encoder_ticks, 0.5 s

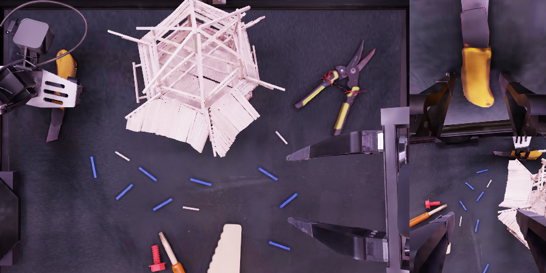R joints -27 -28 25 37 45 -41, 97 -100 350, -3 85 -52, 100 -1 -7, 56. L joints 52 3 47 20 25 -42, 268 291 13, 31 -7 -95, 23 97 0, 56. Camera 146 -8 698, 2 1 -100, -1 -100 -1
1740,1728,2328,2468,2558,1586,56,2644,2081,2583,2277,2329,1566,56

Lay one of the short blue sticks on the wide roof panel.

1740,1728,2328,2468,2558,1586,57,2626,2006,2568,2255,2411,1567,55
